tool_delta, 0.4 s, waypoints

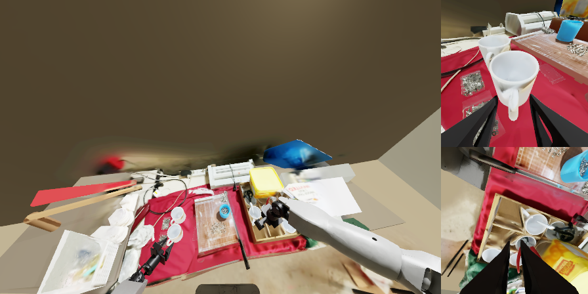R 261 803 266, -9 99 5, -50 -9 86, 17. L -313 973 199, 41 37 84, 90 -1 -43, 51. Base. Camera 1031, 0 67 74, 100 0 0

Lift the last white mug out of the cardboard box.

R484487502501499515500 L531501462503494499503
